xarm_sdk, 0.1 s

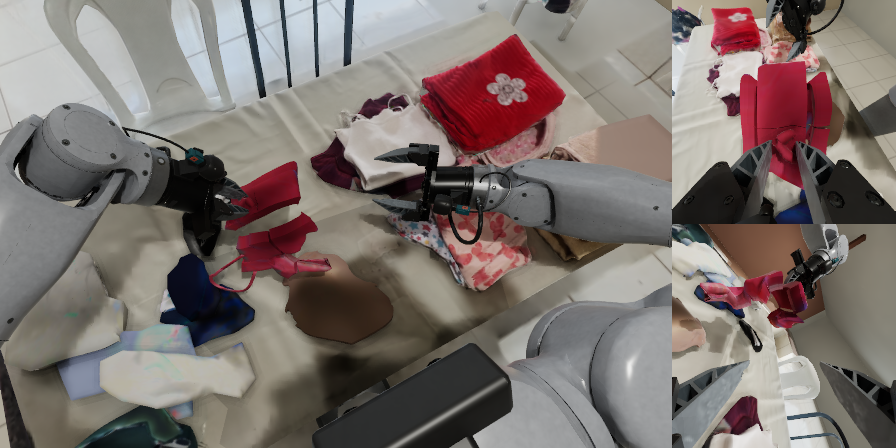R 366 -190 232, 59 80 -11, 45 -21 87, 82. L 411 44 260, -13 -59 -80, -98 21 1, 25. Camera 103 31 824, 35 -18 -92, -45 -89 0
right.set_servo_cartesian([365.8, -189.7, 231.6, 97.3, -28.7, 139.8])
right.set_gripper_position(845)
left.set_servo_cartesian([411.5, 43.9, 260.2, 179.6, -37.2, -101.6])
left.set_gripper_position(255)

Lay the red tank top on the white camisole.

right.set_servo_cartesian([371.2, -165.8, 243.4, 96.8, -17.0, 150.5])
left.set_servo_cartesian([409.8, 29.2, 262.1, 179.2, -38.1, -100.7])
left.set_gripper_position(0)
